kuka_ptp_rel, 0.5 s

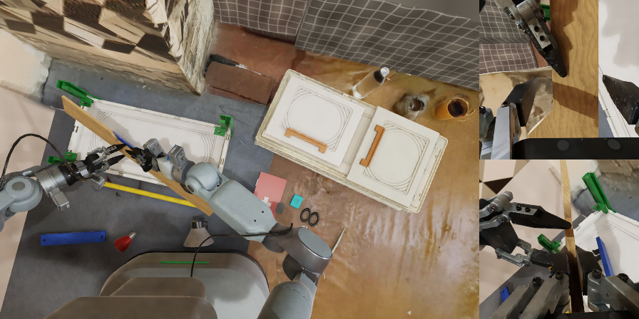R joints -43 67 -31 85 58 -11 -13, 412 185 259, 33 89 -31, 71 -45 -54, 9. L joints 40 -16 38 -97 39 -20 -8, 411 204 255, 47 -70 -55, -38 40 -83, 73. Camera 303 -199 1137, 9 2 -100, 0 -100 -2

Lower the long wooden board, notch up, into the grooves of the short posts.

R: PTP_REL {A1 0.05, A2 -0.02, A3 0.04, A4 0.04, A5 0.00, A6 -0.15, A7 0.09}
R: GRIP(0.0)
L: PTP_REL {A1 2.05, A2 10.61, A3 0.42, A4 -4.21, A5 0.57, A6 -2.28, A7 -6.33}
L: GRIP(101.1)
